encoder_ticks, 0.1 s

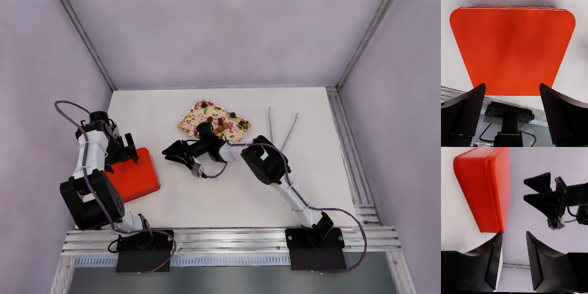R joints 47 147 98 35 -70 -103, 306 242 99, -46 88 -7, -2 6 100, 40. L joints 19 86 68 -59 -1 -3, 256 397 126, 18 8 -98, 39 -92 -1, 88. Camera -158 17 966, 50 1 -87, -1 -100 -2
2581,3721,3163,2450,1248,881,40,2269,3031,2819,1372,2035,2012,88

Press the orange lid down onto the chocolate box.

2582,3727,3167,2445,1249,879,40,2268,3040,2786,1408,2037,2012,90
